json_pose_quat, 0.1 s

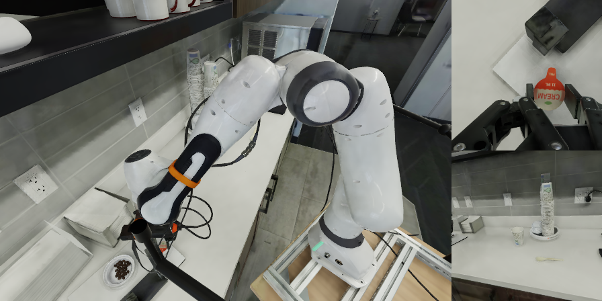R 336 475 57, -23 13 -96, 56 83 -2, 35. Camera -32 501 758, 57 -47 -67, -63 -78 0
{"arm": {"position": [0.336, 0.475, 0.057], "rotation": [0.131, -0.290, -0.948, -0.028], "gripper": 0.035}}

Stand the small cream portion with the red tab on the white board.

{"arm": {"position": [0.341, 0.481, 0.039], "rotation": [0.126, -0.291, -0.947, -0.037]}}
